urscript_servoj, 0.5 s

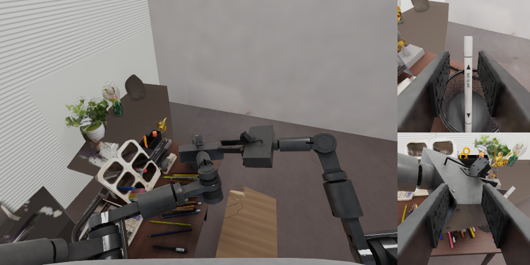R joints 135 -75 -102 -82 77 78 -46, 553 -97 249, 32 87 -36, 94 -35 0, 31. L joints -119 -115 158 -60 43 80 -80, 678 1 149, 88 10 -47, 11 -99 -1, 26. Torso joints 177. Base. Camera 57 0 746, 76 -1 -65, -1 -100 0
servoj([2.3577, -1.3166, -1.7778, -1.4285, 1.3422, 1.3671, -0.8107]) # right
rq_move(171) # right
servoj([-2.0713, -2.0111, 2.7592, -1.0497, 0.7540, 1.4006, -1.3994]) # left
rq_move(186) # left
set_torso([0.177])
set_base([0.000, 0.000, 0.0000])

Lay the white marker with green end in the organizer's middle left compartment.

servoj([2.3572, -1.2395, -1.7386, -1.5253, 1.3251, 1.4215, -0.6993]) # right
rq_move(134) # right
servoj([-2.0700, -2.0163, 2.7658, -1.0541, 0.7543, 1.3871, -1.3834]) # left
rq_move(184) # left
set_base([0.000, 0.000, 0.0002])
